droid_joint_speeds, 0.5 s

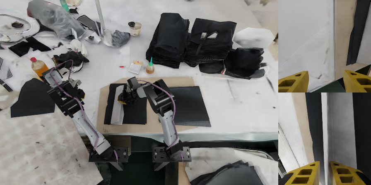R joints 29 125 67 -2 -38 43, 345 133 54, 3 72 -69, -6 -69 -72, 12. L joints 40 133 109 -83 19 43, 323 374 124, -2 -43 -90, -1 -90 43, 42. Camera -151 19 1009, 51 -1 -86, 0 -100 1

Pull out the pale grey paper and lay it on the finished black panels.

[0.00, 0.00, 0.01, 0.00, 0.00, 0.00, 1.00, 0.00, 0.00, 0.00, 0.00, 0.00, 0.00, 0.55]
